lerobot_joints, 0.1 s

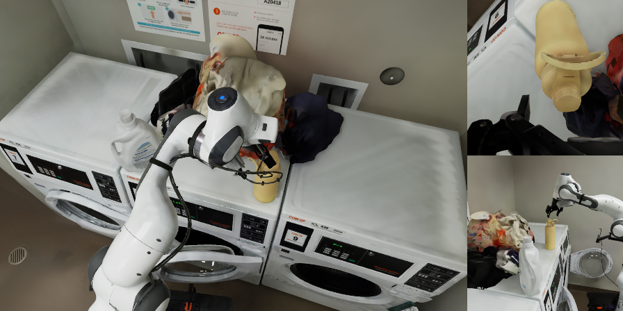R joints -52 5 21 -66 -11 93 19, 503 -375 301, 22 -32 -92, 81 59 -1, 87. Camera -42 -334 1077, 57 5 -82, 9 -100 0
{"j1.pos": -51.7, "j2.pos": 4.8, "j3.pos": 20.5, "j4.pos": -66.1, "j5.pos": -10.8, "j6.pos": 92.8, "j7.pos": 19.1, "grip.pos": 100}

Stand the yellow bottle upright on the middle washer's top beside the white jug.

{"j1.pos": -51.7, "j2.pos": 5.5, "j3.pos": 20.8, "j4.pos": -65.2, "j5.pos": -11.1, "j6.pos": 92.8, "j7.pos": 19.2, "grip.pos": 100}
